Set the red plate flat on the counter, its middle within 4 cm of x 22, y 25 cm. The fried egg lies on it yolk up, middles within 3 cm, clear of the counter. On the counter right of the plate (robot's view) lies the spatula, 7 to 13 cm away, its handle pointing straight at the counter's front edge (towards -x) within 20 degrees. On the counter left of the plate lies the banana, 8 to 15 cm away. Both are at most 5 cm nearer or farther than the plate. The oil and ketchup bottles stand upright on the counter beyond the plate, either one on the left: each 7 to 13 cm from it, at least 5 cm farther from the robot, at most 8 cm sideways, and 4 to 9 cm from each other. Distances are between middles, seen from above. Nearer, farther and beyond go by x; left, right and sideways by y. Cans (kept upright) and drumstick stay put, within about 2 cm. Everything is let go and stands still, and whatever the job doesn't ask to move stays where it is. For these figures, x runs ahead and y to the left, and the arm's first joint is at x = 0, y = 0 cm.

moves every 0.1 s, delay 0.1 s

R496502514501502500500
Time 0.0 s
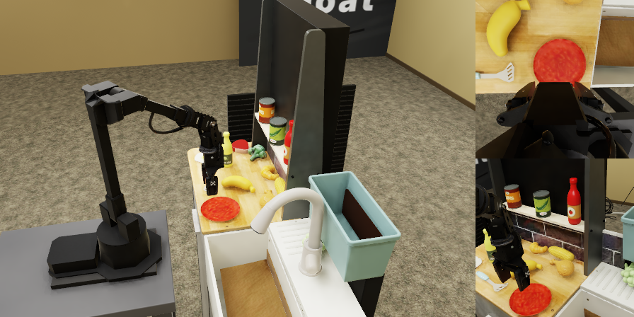C531 R484647458502600492479508598056

R493500529502504499500
R490502536501503500500
R490502537502502500500
R489503537502503500500
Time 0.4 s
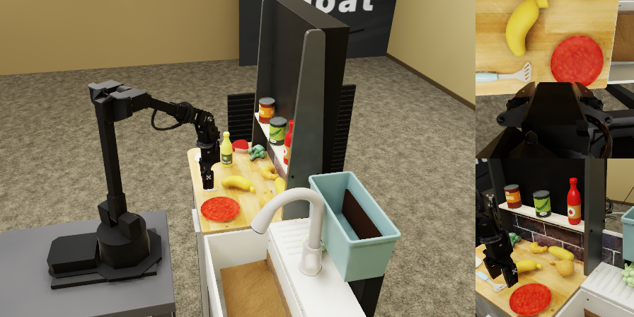C531 R481649469501600494485506599056

R490502536502503500500
R489502537501503500500
R489502537501503500500
R488502536501503500500
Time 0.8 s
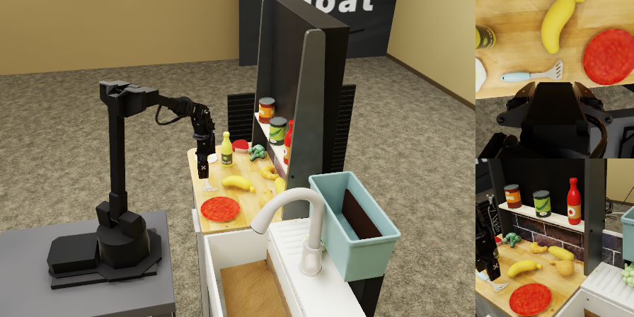C531 R477650484501600496490504599056

R488502535501503500500
R488502536502503500500
R489502535501504500500
R488502535501504501500
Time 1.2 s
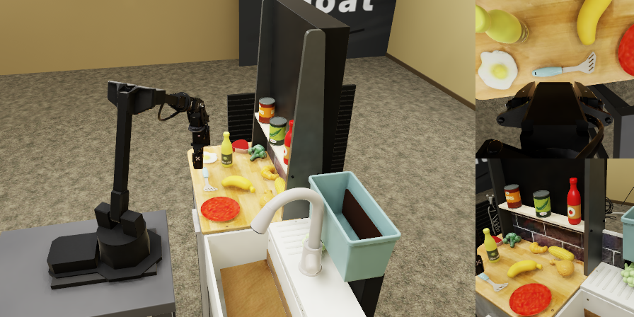C531 R473652498501600498496502600056

R488502536501503501500
R489502533501503500500
R493502521
R494501516501502500500
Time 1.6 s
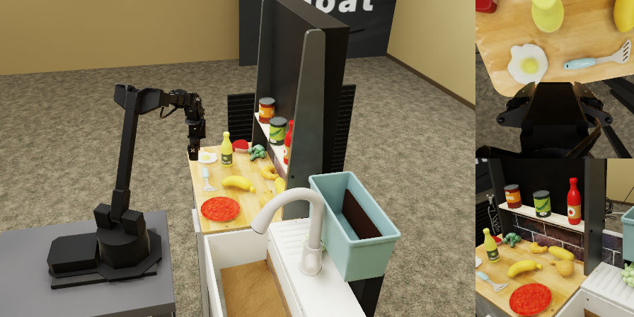C531 R469653510501600499500501600056

R495499517501503500500
R495499517
R494499514500501500500
R495499511500502500500
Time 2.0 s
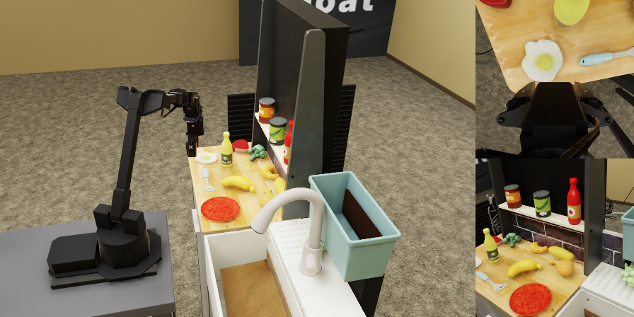C531 R468654515501600500503500600056

R497498509
R497498508
R497498508501502500500
R496498508
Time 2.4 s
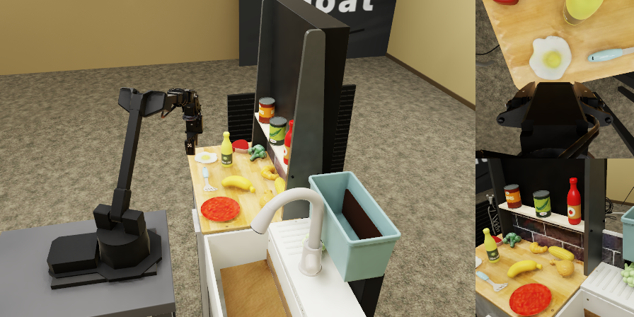C531 R467654518501600500504500600056

R497498508
R499497505
R498498502
R500496501
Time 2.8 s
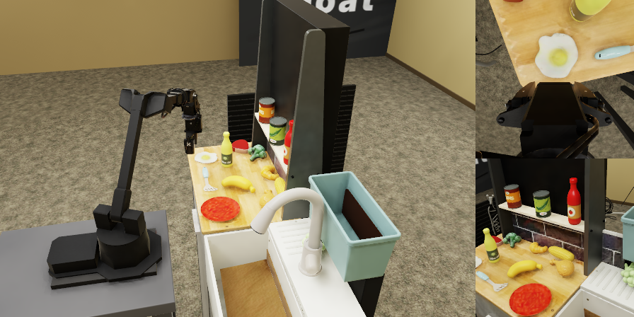C531 R467655520501600501505499600056

R499497500
R499497501
R499497500
R499497500
R499498501
R500498501
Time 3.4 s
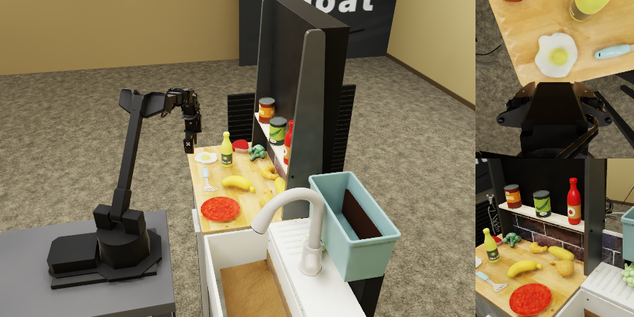C531 R466655520501600501505499600056

hold
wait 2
R503513499
R506527497
R504527498
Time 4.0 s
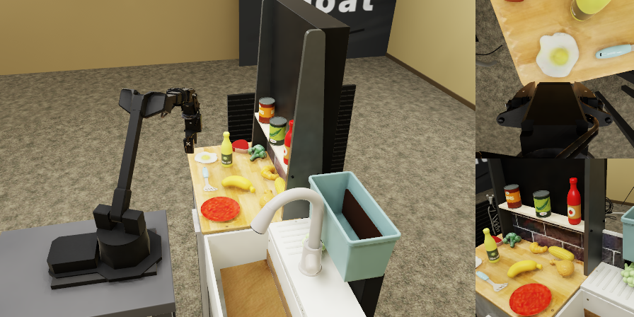C531 R466656521501600502505498600056

R503524496
R507511499
R511505499
R513501500
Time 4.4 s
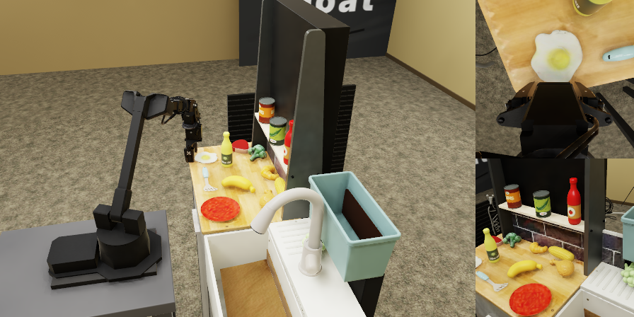C531 R466662520501600501505499600056

R515502499
R514501499
R510502498
R507503497499500501495
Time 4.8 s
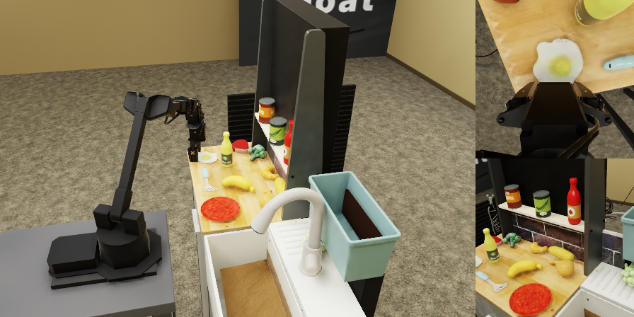C531 R469662521501600501505499600056

R506502498499500500495
R505502498500500500492
R506502498500500500492
R506502498500500500493
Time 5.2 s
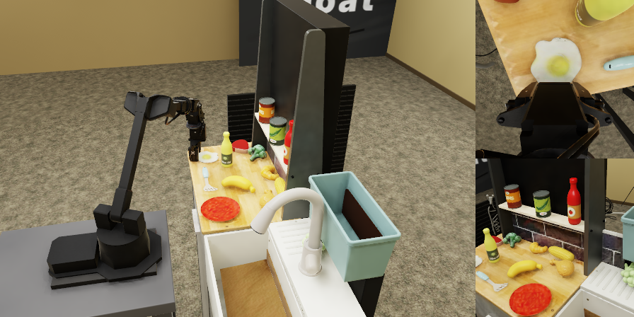C531 R469662521500600501504499600049

R505501498500501500494
R503501499500501500495
R501501499500500500495
R498480500500500500506
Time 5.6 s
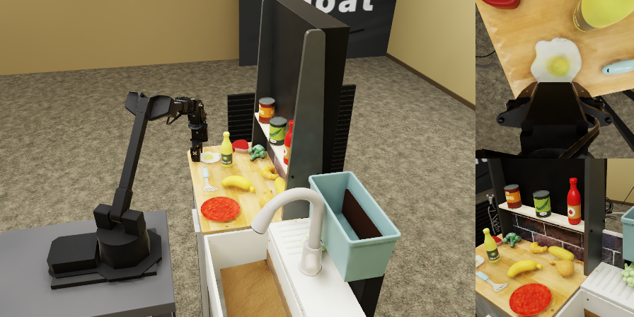C531 R471662520500600501505499600049

R497458501
R498467500
R500481504503500499500
R499494501
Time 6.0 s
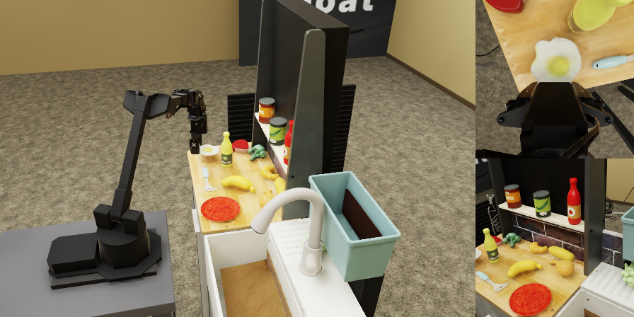C531 R470655520500600499505501600049

R498496500
R498497501
R499497501
R499498500
R499498500
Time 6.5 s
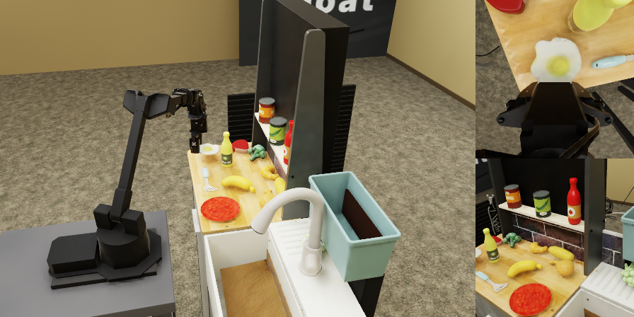C531 R470654520500600499505501600049

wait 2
R496499486
R493500471
R492498465
R495498476
